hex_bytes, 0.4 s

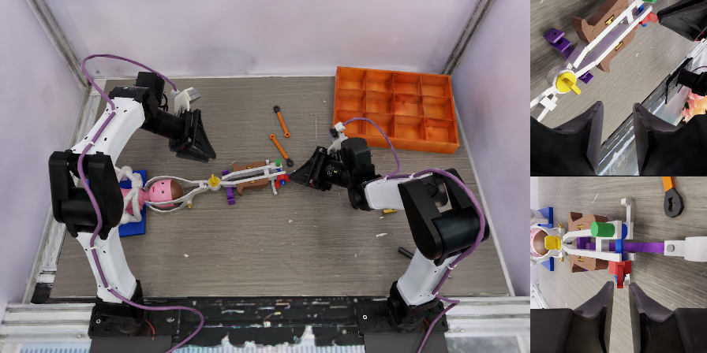R 65 899 507, -71 46 53, 61 78 15, 16. L -153 814 524, 74 67 7, 67 -73 -13, 28. Camera 962, -1 87 49, 100 2 0

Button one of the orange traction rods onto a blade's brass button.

8057FC76C7F87F57F9D137C082083F8BC7DB80CAFB
